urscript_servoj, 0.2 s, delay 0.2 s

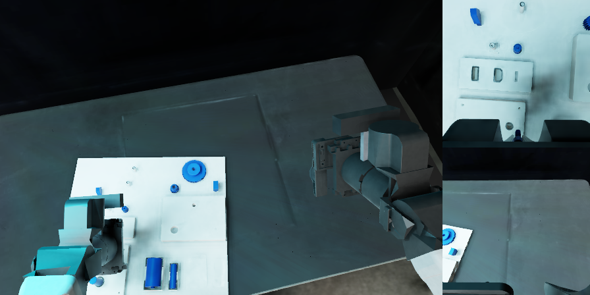R joints -1 73 70 -41 -1 0, 335 -253 218, 72 0 -69, -1 -100 -1, 73. L joints -11 89 57 -39 0 -2, 291 196 58, 33 -6 -94, -14 -99 1, 9. Camera 145 9 794, 44 -11 -89, -22 -98 1
servoj([-0.0157, 1.2669, 1.2295, -0.7215, -0.0109, 0.0011]) # right
rq_move(3) # right
servoj([-0.1862, 1.5526, 1.0015, -0.6766, -0.0078, -0.0413]) # left
rq_move(222) # left

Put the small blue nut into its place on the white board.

servoj([-0.1540, 1.5250, 0.9538, -0.6163, -0.0040, -0.0100]) # left
rq_move(255) # left
